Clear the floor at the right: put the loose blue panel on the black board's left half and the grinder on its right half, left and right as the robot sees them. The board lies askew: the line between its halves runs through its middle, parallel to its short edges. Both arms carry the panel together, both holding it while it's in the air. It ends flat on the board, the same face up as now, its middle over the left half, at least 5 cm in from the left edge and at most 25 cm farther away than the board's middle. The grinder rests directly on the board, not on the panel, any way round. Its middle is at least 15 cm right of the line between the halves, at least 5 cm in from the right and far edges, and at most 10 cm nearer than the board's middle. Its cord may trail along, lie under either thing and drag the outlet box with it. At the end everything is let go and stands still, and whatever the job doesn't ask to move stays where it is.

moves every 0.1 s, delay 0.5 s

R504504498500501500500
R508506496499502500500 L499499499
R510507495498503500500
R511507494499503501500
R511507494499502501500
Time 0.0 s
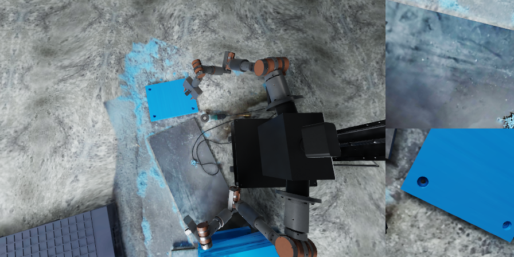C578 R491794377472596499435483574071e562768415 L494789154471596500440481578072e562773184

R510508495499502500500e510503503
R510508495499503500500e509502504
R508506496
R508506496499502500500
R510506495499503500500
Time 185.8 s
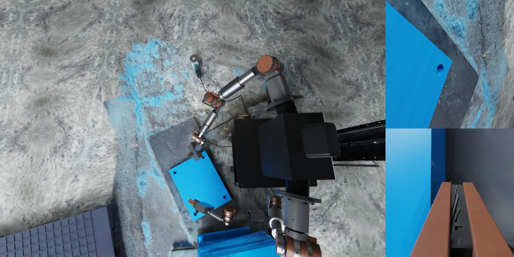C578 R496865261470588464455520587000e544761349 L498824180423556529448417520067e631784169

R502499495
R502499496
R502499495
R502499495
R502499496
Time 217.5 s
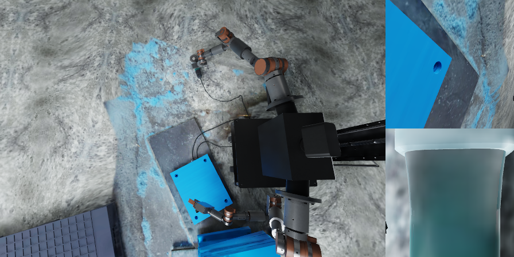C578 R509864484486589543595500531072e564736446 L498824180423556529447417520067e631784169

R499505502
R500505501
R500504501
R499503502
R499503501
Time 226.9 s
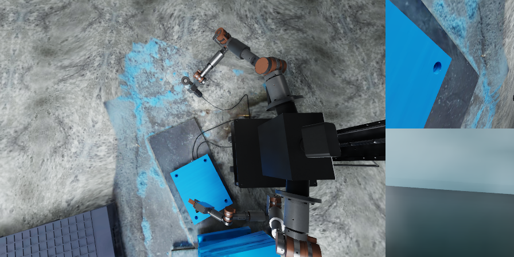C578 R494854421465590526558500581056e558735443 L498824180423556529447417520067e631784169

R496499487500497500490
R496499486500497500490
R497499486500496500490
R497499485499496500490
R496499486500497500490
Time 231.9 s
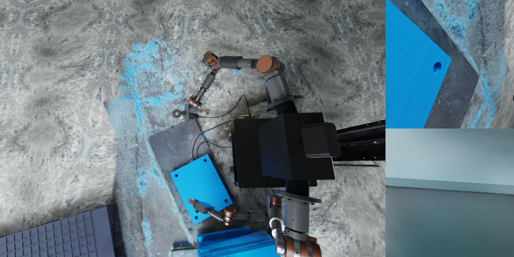C578 R479854352457590500498499600056e540750413 L498824180423556529447417520067e631784169

R496499485500497500490
R496498485500497501490
R496498485500496500490
R497499485499496500490
R497498488
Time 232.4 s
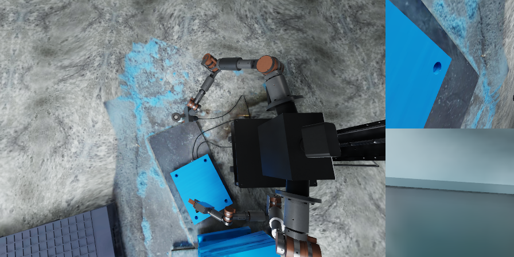C578 R478854345457590497491499600056e539751408 L498824180423556529447417520067e631784169

R497498488500497500490
R496499486500496500490
R496498485500497500490
R497498485500497500490
R496498485499497501490
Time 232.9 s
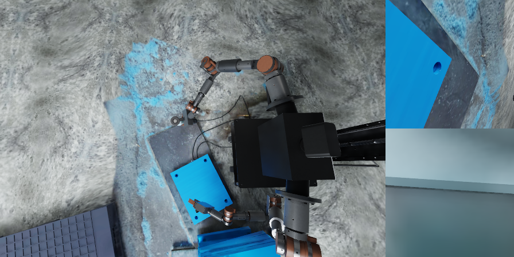C578 R476854337457590494485499599056e537752403 L498824180423556529447417520067e631784169

R496499485499496501490
R497499486500496500490
R497498488
R497498487500497500490
R497499485500496500490
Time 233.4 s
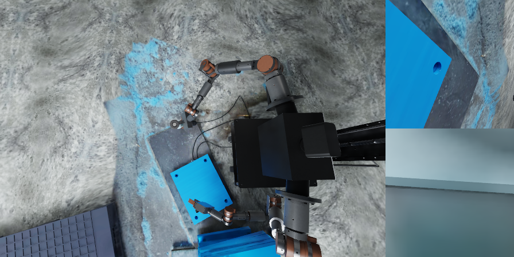C578 R474854330458590492479499598056e535752398 L498824180423556529447417520067e631784169

R496498485499497500490
R496498486499497500490
R496498486500497501490
R496498485500496501490
R497498484499496500490
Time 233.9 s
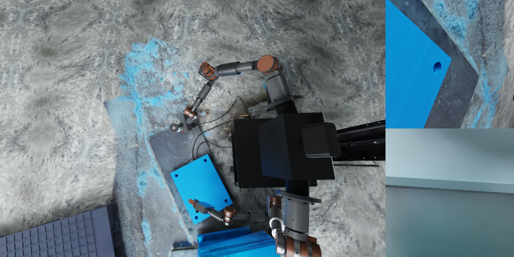C578 R473854323459591489472499596056e534752393 L498824180423556529447417520067e631784169

R497498487
R497500488500497500490
R496501486500496500490
R496501485500496500490
R497501485500496501490
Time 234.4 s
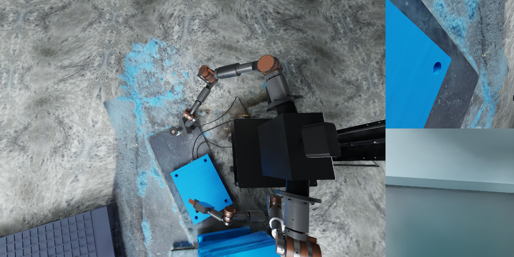C578 R472854316460590486466499594056e533753388 L498824180423556529447417520067e631784169

R497501486499497501490
R496501486499496500490
R496501486500496500490
R497504487
R497507489
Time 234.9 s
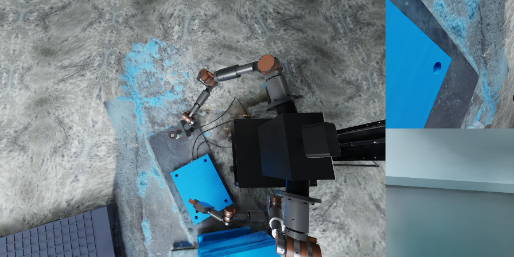C578 R470855310461591484460499592056e532753382 L498824180423556529447417520067e631784169

R497507490
R498506491
R498505491
R499504492
R499504492
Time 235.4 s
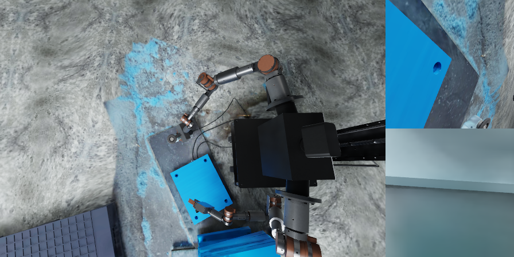C578 R468857304461590482455499589056e532754375 L498824180423556529447417520067e631784169

R498504493
R498503494
R499502494
R499501496
R499501498
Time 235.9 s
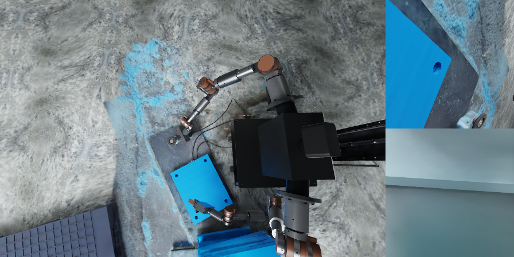C578 R467861299461590482455499589056e533755368 L498824180423556529447417520067e631784169

R500502498
R500503498
R499503499
R500503499
R500502499
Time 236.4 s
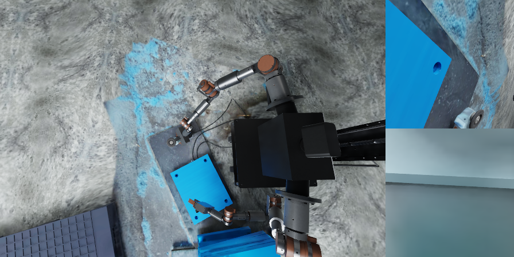C578 R467863298461590482455499589056e534755364 L498824180423556529447417520067e631784169

R500502499
R500502499
R500501500
R500502500
R500502499
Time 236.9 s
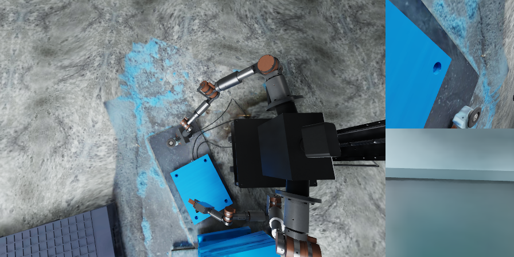C578 R467865297461590481455499589056e535756362 L498824180423556529447417520067e631784169

R500502499
hold
R500502500
R500502500
R500502499
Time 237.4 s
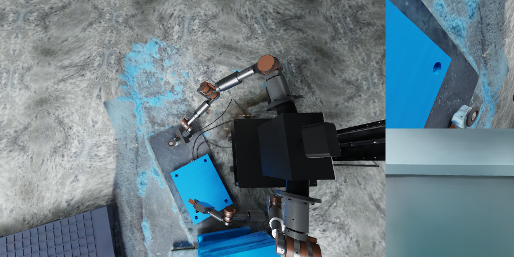C578 R467866297461590481455499589056e535756361 L498824180423556529447417520067e631784169

R500502500
hold
hold
hold
hold
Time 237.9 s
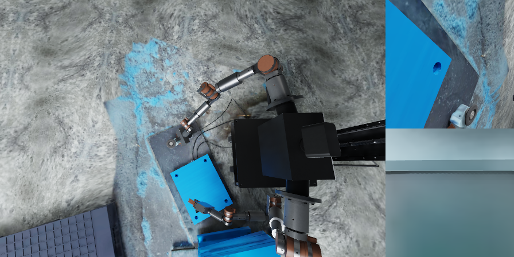C578 R467867297461590481455500589056e536756360 L498824180423556529447417520067e631784169

hold
R499500500500500500516
R500500500500500500516
R499499500500500500509
hold
hold
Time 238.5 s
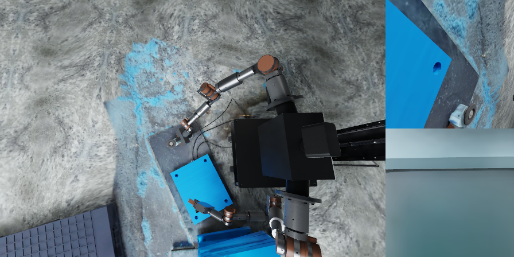C578 R467868297461590481455500589056e536756360 L498824180423556529447417520067e631784169

hold
hold
hold
hold
hold
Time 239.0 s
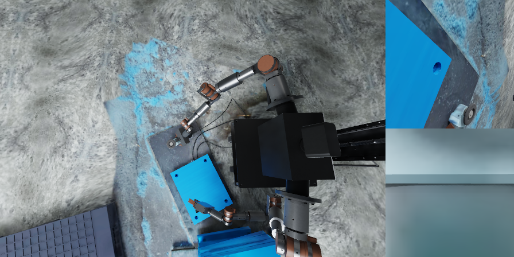C578 R467867296461590480455500589072e536756360 L498824180423556529447417520067e631784169

R503495501
R505489502
R504487502
R504488504
R505488504
R505488504
R504488503
R502492502
R503492502
R505489503
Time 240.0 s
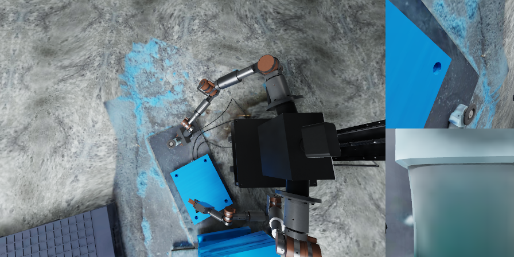C578 R469861296461590480455500589072e534755367 L498824180423556529447417520067e631784169

R504488503
R504487503
R505487503
R505488503
R505488503
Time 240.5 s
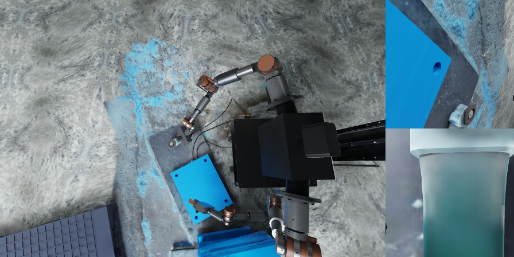C578 R472855298461590480455500589072e532754374 L498824180423556529447417520067e631784169

R502492502
R501492501
R503488501
R503486501
R502487502
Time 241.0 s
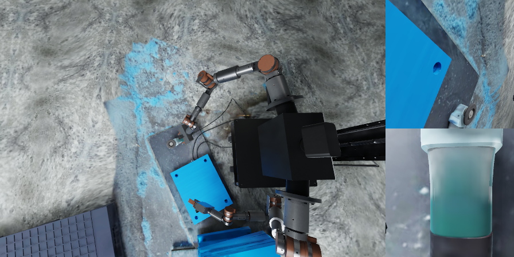C578 R475848299461590480455500589072e531751380 L498824180423556529447417520067e631784169

R502487502
R502486501
R502486501
R502489501
R501495501
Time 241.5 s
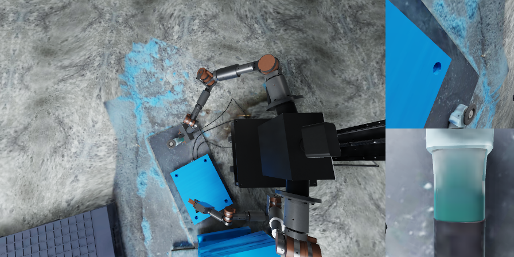C578 R476843300461590480455500589072e529749383 L498824180423556529447417520067e631784169

hold
hold
hold
hold
hold
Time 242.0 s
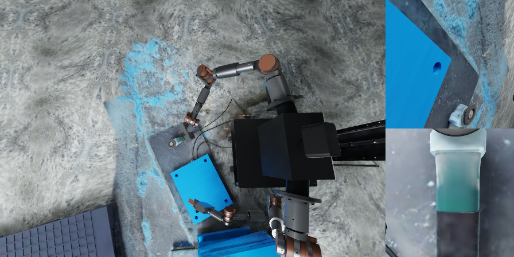C578 R477836301461590480455500589072e528747386 L498824180423556529447417520067e631784169

hold
hold
hold
hold
hold
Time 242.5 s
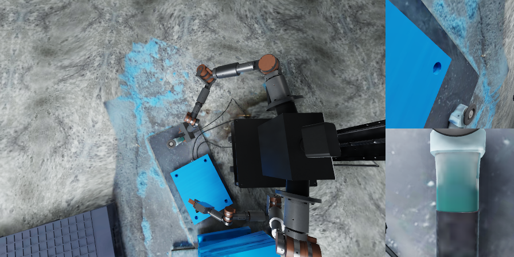C578 R477836301461590480455500589072e528747386 L498824180423556529447417520067e631784169

hold
hold
hold
hold
hold
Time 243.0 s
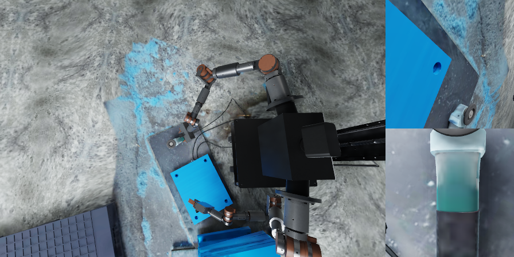C578 R477836301461590480455500589072e528747386 L498824180423556529447417520067e631784169

done
